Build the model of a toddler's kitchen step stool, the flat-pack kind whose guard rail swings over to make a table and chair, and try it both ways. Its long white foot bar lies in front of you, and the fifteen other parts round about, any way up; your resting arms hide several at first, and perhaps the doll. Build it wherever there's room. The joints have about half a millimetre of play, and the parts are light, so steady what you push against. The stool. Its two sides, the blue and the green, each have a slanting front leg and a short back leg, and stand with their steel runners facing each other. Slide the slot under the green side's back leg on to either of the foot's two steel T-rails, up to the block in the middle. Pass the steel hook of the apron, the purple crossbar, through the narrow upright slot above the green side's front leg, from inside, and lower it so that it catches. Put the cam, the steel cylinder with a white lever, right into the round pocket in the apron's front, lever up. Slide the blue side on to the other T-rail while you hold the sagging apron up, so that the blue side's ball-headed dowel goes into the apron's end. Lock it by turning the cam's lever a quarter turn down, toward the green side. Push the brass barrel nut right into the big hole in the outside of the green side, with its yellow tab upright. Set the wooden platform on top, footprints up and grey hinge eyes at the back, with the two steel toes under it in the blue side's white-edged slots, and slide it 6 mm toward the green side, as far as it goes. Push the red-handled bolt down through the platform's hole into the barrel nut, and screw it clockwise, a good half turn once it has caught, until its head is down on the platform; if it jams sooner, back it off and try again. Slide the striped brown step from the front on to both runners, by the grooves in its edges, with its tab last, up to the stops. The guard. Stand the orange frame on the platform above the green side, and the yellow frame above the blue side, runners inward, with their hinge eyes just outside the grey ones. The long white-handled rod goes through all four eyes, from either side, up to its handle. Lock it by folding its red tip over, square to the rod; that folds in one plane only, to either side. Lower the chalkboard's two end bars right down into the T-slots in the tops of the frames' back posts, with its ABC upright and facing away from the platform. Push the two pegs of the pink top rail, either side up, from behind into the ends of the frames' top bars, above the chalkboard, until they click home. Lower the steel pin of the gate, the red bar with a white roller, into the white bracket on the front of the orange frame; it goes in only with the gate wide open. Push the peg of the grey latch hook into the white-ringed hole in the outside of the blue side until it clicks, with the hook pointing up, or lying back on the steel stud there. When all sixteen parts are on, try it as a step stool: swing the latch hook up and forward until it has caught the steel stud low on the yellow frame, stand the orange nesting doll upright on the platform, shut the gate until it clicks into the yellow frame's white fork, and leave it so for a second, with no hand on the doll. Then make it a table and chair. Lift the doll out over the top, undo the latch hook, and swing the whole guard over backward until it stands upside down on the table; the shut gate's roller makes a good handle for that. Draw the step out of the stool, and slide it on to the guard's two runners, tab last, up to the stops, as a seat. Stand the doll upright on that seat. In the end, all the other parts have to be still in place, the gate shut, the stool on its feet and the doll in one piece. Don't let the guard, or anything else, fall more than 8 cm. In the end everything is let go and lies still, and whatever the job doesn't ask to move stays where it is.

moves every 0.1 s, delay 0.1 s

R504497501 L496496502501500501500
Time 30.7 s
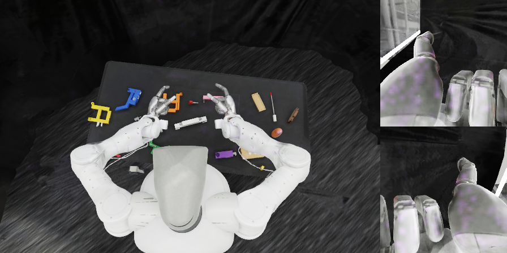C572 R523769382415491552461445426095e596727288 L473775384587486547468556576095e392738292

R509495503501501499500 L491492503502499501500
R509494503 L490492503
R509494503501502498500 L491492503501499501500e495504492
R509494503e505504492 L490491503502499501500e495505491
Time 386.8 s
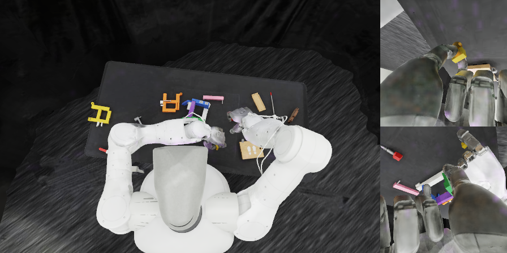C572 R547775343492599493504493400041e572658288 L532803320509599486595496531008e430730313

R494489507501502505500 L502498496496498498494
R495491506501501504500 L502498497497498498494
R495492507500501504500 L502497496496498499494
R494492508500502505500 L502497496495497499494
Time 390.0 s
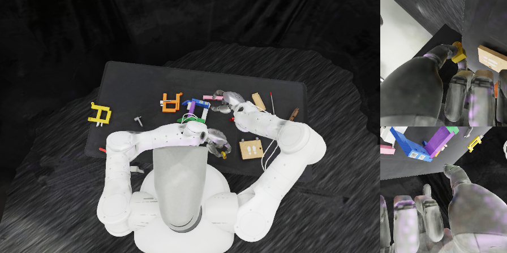C572 R526775371438577512481500402041e584684299 L539793309533575443580509559008e424742308

R494511507500502504500 L501497499496498499494
R494511507501502505500 L502497499496497499494
R494511506501502505500 L502497498495497499494
R496510504500501503500 L501497499496498499494
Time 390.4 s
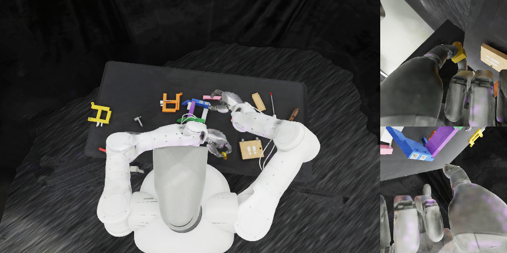C572 R524779374433573515478499402041e583690301 L540791309536571440578512561008e424743307

R496510504500501503500 L501498500497498500494
R496512505500501503500 L501497500496497499494
R496513504500501503500 L501496499495497499494
R495513504501501503500 L501497499495497499494
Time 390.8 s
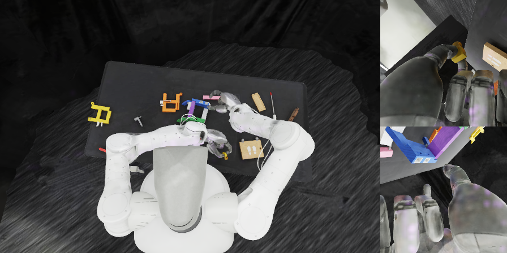C572 R523784376430570516477499403041e582696303 L540790308539567437576515563008e424744306

R495513505501501503500 L502497499495498499494
R496513505500501503500 L502497499495498499494
R496512504500501503500 L501496499496497499494
R496513503500501503500 L502493499492495498494
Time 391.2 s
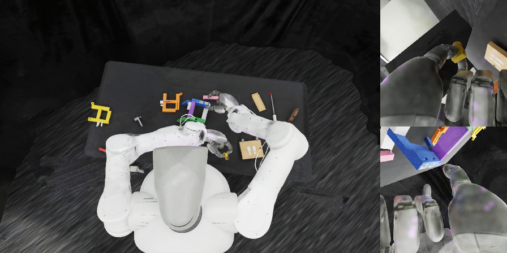C572 R521789378428567518475499403041e580703305 L541789308542562434574519565008e423746305

R496513503 L503491499487493497494
R497509502500501501500 L503494499490495498494
R499504501e504508498 L503493500489494498494
Re505506497 L503490501485492498494
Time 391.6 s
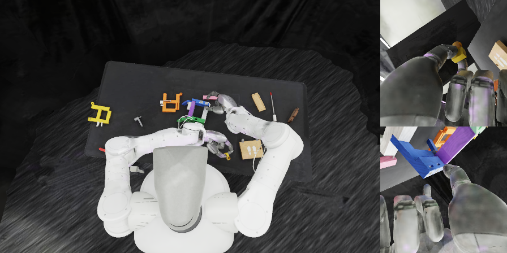C572 R520794379426565519474498403041e579708306 L542785307549550429569527567008e422748303

L502490501484492498494
L502489502484492497494
L502490503484491497495
L502491504484492497495
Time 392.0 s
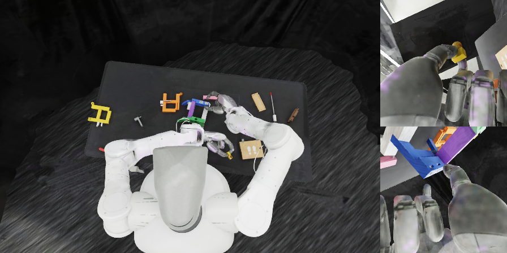C572 R520794379426565519474498404041e580709305 L543781308559531426562541567008e421752300

L501491505483492497495e496504496
L500491505483492497495e496504495
L499492506484492498495
L499492507484492497495
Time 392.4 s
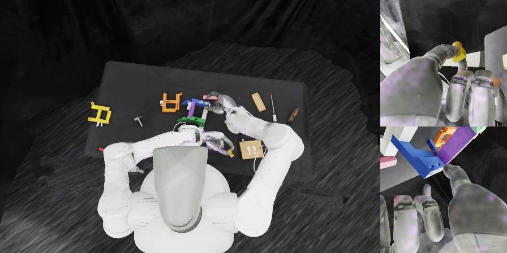C572 R520794379426565519474498404041e580709305 L544777310569510428556556561008e419754298

Re504504497 L499493507483493497495
Re505504497 L498494507483493497495
L497494509483493497495
L497495509483493497495
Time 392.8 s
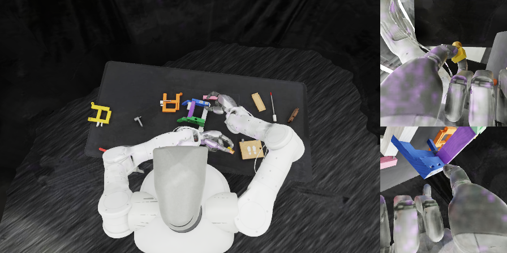C572 R520794379426565519474498404041e581710304 L543774313576490436552568551008e418757294

L497496509483493497495
L496497509483493497495
L495497510483493497495
L495498510483494497495
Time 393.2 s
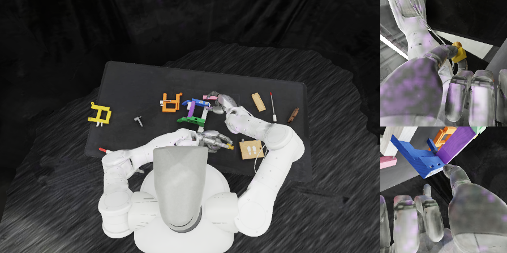C572 R520794379426565519474498404041e581710304 L542772317581472449551578538008e417760291

L494499511483494497495
L493499511483494497495
L493500511483494496495
L493501511483494496495
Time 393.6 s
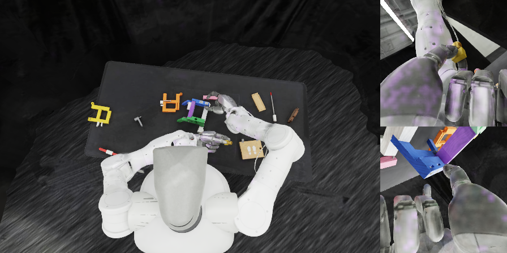C572 R520794379426565519474498404041e581710304 L539771322584457466551583521008e415763287

L492502511483494496495e495502494
L491502511483494496495e495501495
L491503511484494496495
L491503511484494496495
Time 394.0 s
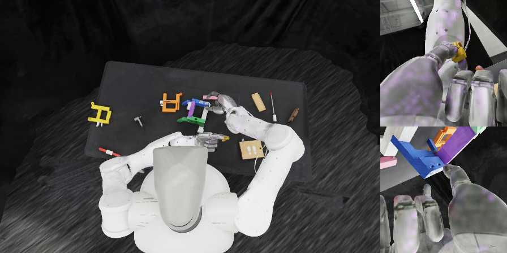C572 R520794379426565519474498404041e581710304 L536772327583446486555583504008e414764284

L494502506490496498495
L494503506490497497495
L492504509486496496495
Re504503498 L494504507490497497495
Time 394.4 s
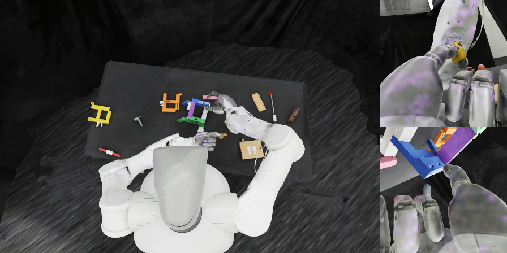C572 R520794379426565519474498404041e582710304 L533773330581441501559581492008e413766281

Re504503498 L493504506491496497495
L491505508487495496495e496500496
L493505507489496497495e496499499
L493504507491497497495
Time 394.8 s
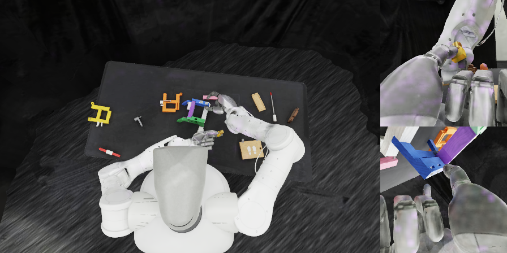C572 R520794379426565519474498404041e582711304 L531775333578439516563576483008e412767278

L491506508488496496495
L492506507489496497495
L492506506490497497495
L490507507489496496495
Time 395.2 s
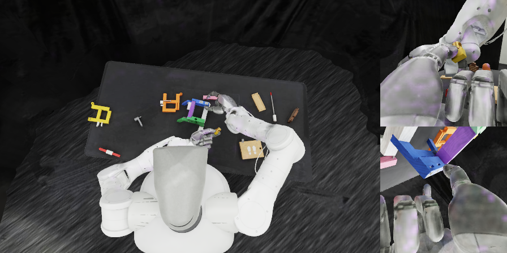C572 R520794379426565519474498404041e582711304 L528777336574439530568569474008e411768276

L491507506489496496495
L491506506489496496495
L490507507489496496495
L491508506490496496495
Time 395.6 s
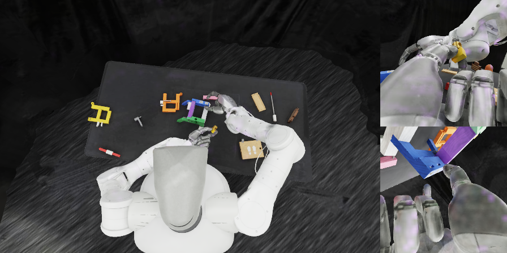C572 R520794379426565519474498404041e582711304 L524780339568441544573560468008e410769273

L491508505490496496495
L490508506489496496495e496500497
L490508506489496496495e496499497
L490508506490496495495
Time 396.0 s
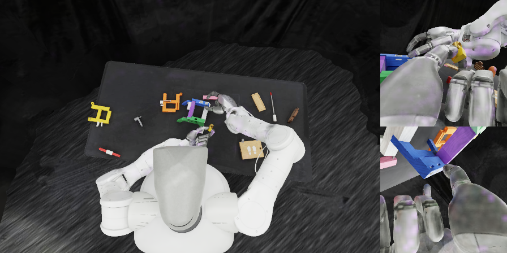C572 R520794379426565519474498404041e582711304 L520783341562446557578550463008e410770271

L489509505490496495495
L489509505490496496495
L494506503493498498495
L494506502494497497495
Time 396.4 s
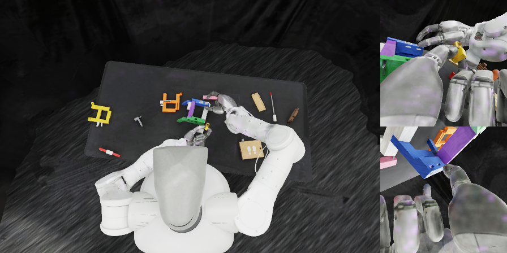C572 R520794379426565519474498404041e582711304 L516786343555451567583540461008e409771268

L491508504492496496495
L489510504490496495495
L493507503493497497495
L493507502494497497495
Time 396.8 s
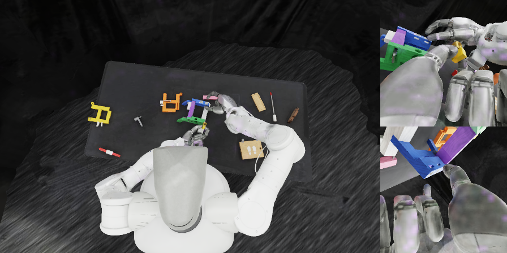C572 R520794379426565519474498404041e582711304 L513789345549457575587530461008e409771266

L491508503492496496495
L490509503491496496495
L492507503493497497495
L493507502494498497495
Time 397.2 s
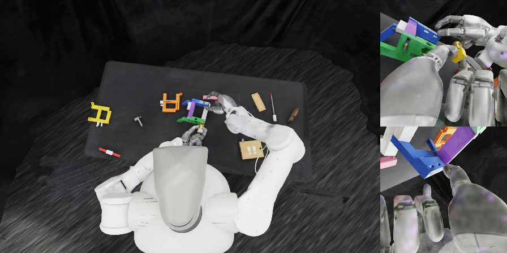C572 R520794379426565519474498404041e582711304 L510792346543463582590521462008e409772263

L492508502494497497495
L492508502494497497495
L493507502495497497495
L494506501495498498495
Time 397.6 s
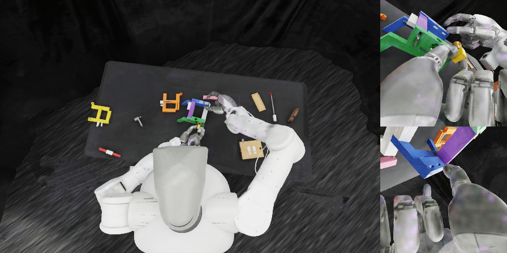C572 R520794379426565519474498404041e582711304 L507796347539469587592514464008e409772261

L496504501496498498495
L496505501497498498495
L495505501497498498495e498499501
L495504501497499498495e497498501
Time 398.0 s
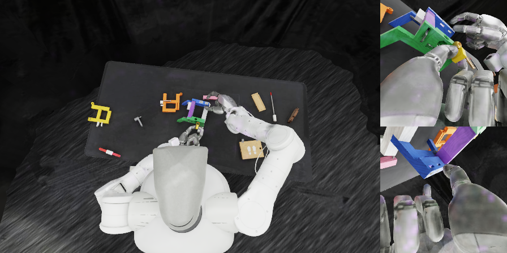C572 R520794379426565519474498404041e582711304 L505798347535473590594509466008e409773260

L496503501497499499495
L497503501497499499495
L497503501498498499495
L497503501498498499495
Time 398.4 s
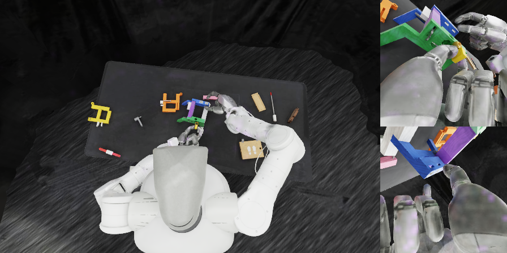C572 R520794379426565519474498404041e582711304 L504799348533476591594506467008e408773260

L497503501
L497503501498499499495
L497503500
L497503500498499499495
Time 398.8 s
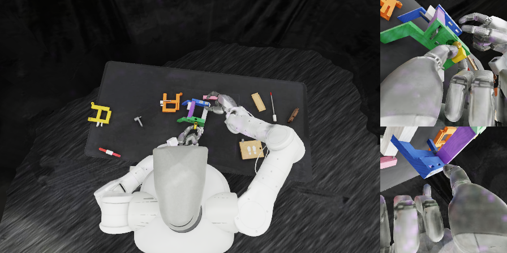C572 R520794379426565519474498404041e582711304 L503800348532478592595504469008e408773259

L497503501498499499495
L497503501498499499495
L497503500498499499495
L497503500498499499495
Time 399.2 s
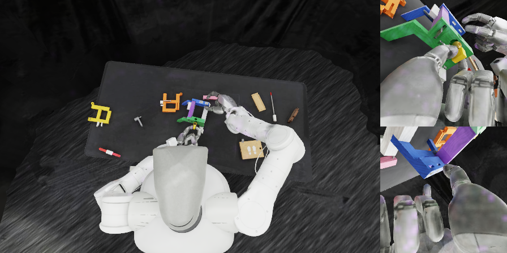C572 R520794379426565519474498404041e582711304 L502801348530480593595502470008e408773259

L498502500
hold
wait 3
R498503500
R496507500502500500500
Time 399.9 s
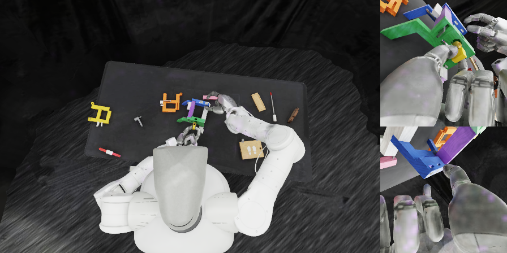C572 R520794379426565519474498404041e582711304 L501802348529482594596501470008e408773258

R495508500
R495507500
R495505501
R496505501
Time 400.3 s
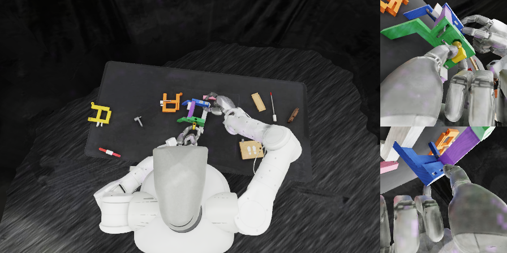C572 R518797379426565520474500404041e580714305 L501802348529482594596501470008e408773258

R496505501
R496504501
R497503501
R498502501
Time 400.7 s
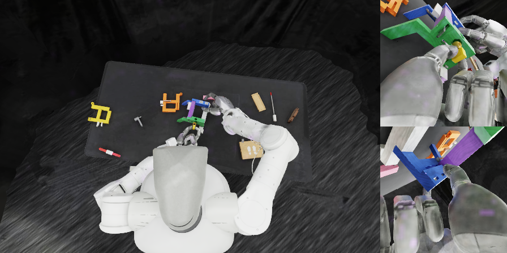C572 R517799380426565520474500404041e579716305 L501802348529482594596501470008e408773258

R498502500
R498503500
R497503501
R497502501
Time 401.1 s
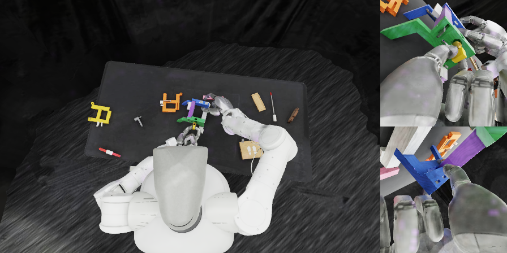C572 R516801380426565520474500404041e578717305 L501802348529482594596501470008e408773258

R498502501
R498502501
R497503500
R498502500
